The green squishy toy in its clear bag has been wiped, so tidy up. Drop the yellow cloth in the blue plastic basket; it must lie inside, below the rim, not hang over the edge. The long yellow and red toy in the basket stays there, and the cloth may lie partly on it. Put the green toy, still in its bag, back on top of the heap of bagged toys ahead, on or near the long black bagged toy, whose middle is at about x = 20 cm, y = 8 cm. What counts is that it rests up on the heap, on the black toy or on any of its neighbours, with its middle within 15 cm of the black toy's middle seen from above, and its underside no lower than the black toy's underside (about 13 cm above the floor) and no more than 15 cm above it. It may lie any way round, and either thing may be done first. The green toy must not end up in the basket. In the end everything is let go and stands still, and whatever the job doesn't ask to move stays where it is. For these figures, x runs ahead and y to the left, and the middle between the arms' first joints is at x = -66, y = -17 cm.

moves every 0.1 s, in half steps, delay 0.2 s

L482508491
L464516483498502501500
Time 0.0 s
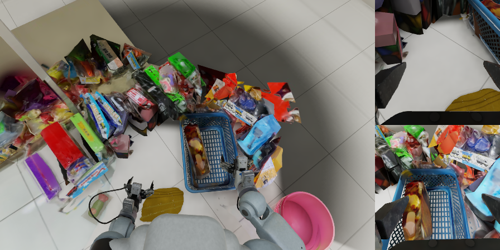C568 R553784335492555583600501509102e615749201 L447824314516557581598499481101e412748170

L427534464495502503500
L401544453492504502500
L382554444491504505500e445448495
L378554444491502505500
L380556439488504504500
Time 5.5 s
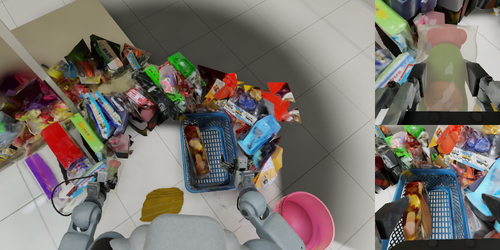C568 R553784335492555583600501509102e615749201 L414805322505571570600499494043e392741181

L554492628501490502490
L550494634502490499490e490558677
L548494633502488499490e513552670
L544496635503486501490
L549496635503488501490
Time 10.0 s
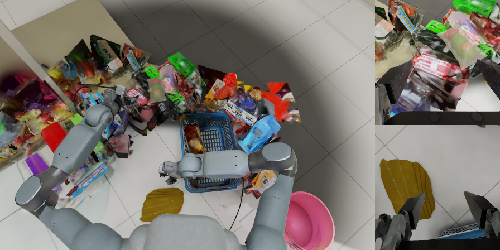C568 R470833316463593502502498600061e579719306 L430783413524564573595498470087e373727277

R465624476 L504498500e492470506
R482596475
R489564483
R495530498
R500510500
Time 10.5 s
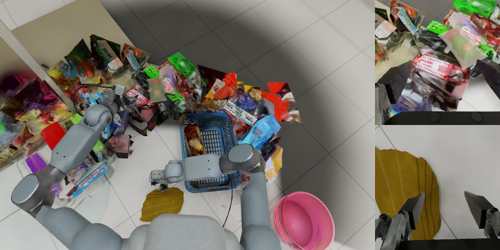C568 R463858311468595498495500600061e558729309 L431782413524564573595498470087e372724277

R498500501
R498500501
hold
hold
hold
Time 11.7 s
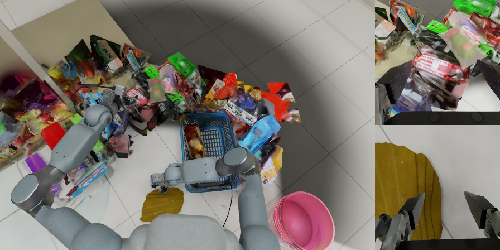C568 R463868308468595497490500599061e555736306 L431782413524564573595498470087e372724277

R503550496e499552469
R500534496
R500516500500502500460
R500506500500500500460
R504504503501500497460
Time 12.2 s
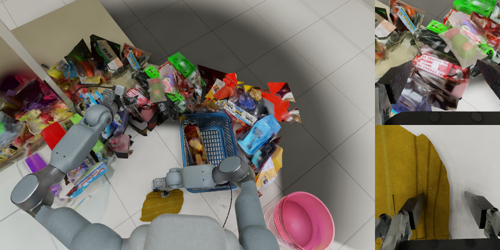C568 R463879306468595496489500599051e552745301 L431782413524564573595498470087e372724277

R511506503501500497467
R512508498501500497474
R515510494498500496480
R516510492498500496482
R516510492498500496483
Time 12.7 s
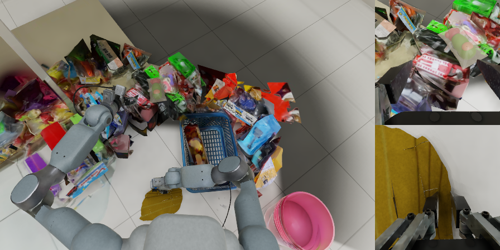C568 R461878307467594497488499599018e552744302 L431782413524564573595498470087e372724277

R516510492498500496483
R516510492
R516510492
R516510492
R516510492
R516510492
R515510490
R515510490
R516510492
R516510492
R515510490
R515510490
R516510492
R515510490
R517488493
R520466494
R518418504499500498488
R508378511500500500490e561438526
R501358515501502502490e563430525
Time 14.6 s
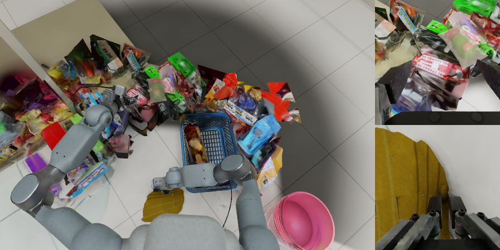C568 R465872306470595496489500599011e556739304 L431782413524564573595498470087e372724277

R500356509500504504490
R503356510500506504490
R506358511500508504490
R505358513502510504490e515362528
R511358517503510501490e509350522
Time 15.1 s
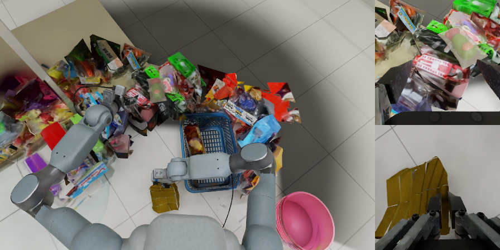C568 R467837310468595497495501600011e570719309 L431782413524564573595498470087e372724277

R526364523504510500490
R536368526503512501490
R561382534501514502490e562380472
R577392543504514503490e574390456
R603424550503516501490
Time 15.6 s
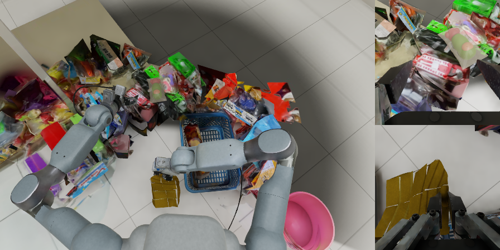C568 R473806314467594501506501600011e577692310 L431782413524564573595498470087e372724277

R615448550501516502490
R625474552501516502490
R625486552501516502490e570452436
R628494550498514501490e556452439
R634494556500514500490
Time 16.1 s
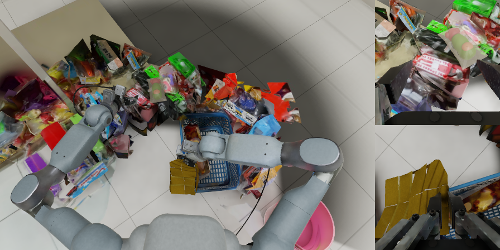C568 R502791328465593507521500598011e600675294 L431782413524564573595498470087e372724277

R633498559500516500490
R629502556500512500490
R624522555501508502490e526494468
R620540552500508500490e517506484
R598576536
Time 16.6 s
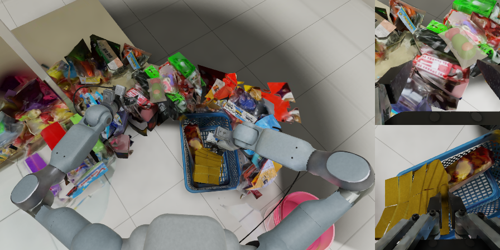C568 R534792342464593511529500596011e611672283 L431782413524564573595498470087e372724277

R571600528
R539626509
R519636506
R504638512e476600544
R501636527e471610543
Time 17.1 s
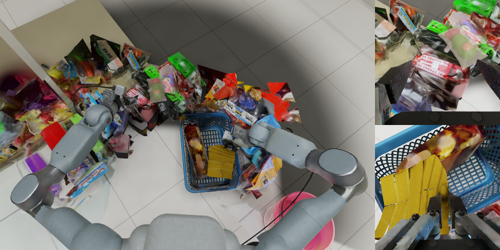C568 R549817349465593512531500595011e610683288 L431782413524564573595498470087e372724277

R493614565
R491594591
R489578608
R495578607
R501560579
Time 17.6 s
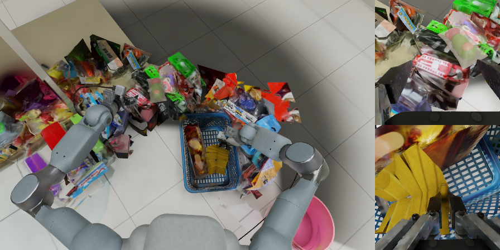C568 R546844365465593510530501595011e597706300 L431782413524564573595498470087e372724277

R506540554
R510518527
R505506509e500514496
hold
hold
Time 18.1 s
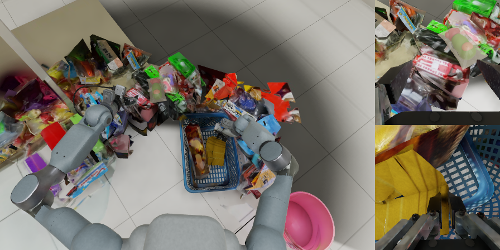C568 R546853377466593511531500595011e584720305 L431782413524564573595498470087e372724277

hold
R501500497500500500537
R502500499500500500537
R502500499500500500531
R501498502500500500512
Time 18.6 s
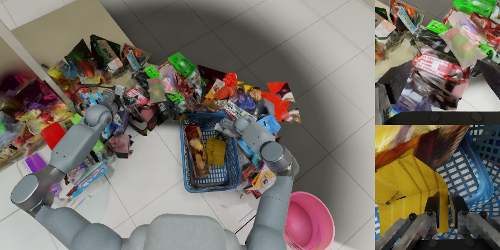C568 R546853376465593511531500595035e584721304 L431782413524564573595498470087e372724277

hold
hold
hold
hold
R503474501
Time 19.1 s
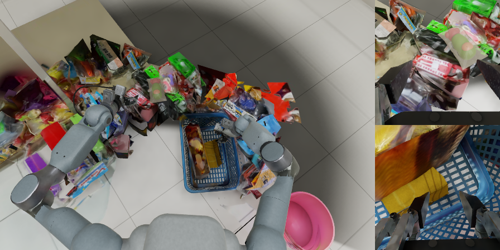C568 R546853376465593511531500595046e586719304 L431782413524564573595498470087e372724277

R506448499
R507404501
R507374496
R502394499
R498428496e532456483
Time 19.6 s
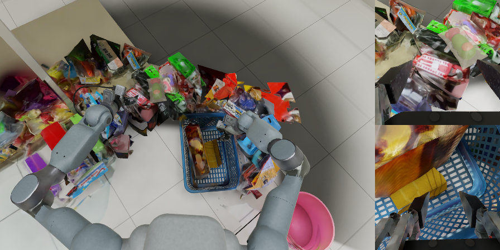C568 R548836376466593511532500595046e591710303 L431782413524564573595498470087e372724277

R496472488e519488488
R494490497
R494500497
R496502497
R496502497
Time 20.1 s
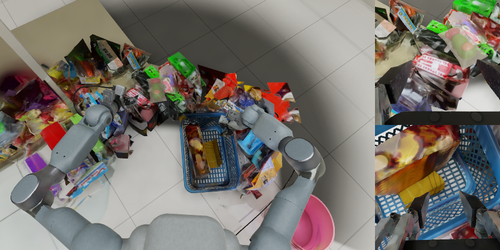C568 R548827376465593512532500595046e597701301 L431782413524564573595498470087e372724277

hold
hold
hold
hold
hold
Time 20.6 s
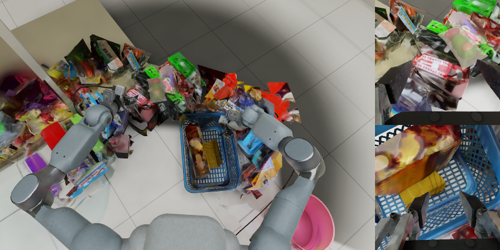C568 R548827376465593511531500595046e597701301 L431782413524564573595498470087e372724277

hold
hold
hold
hold
hold
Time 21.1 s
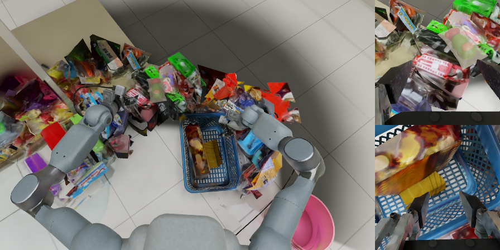C568 R548827376465593511531500595046e597701301 L431782413524564573595498470087e372724277

hold
hold
hold
hold
hold
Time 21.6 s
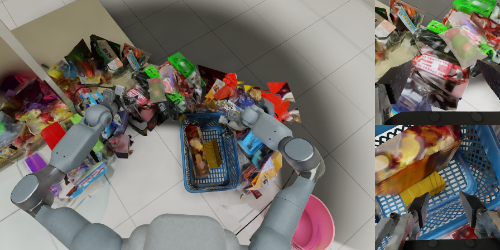C568 R548827376465593511531500595046e597701301 L431782413524564573595498470087e372724277

done
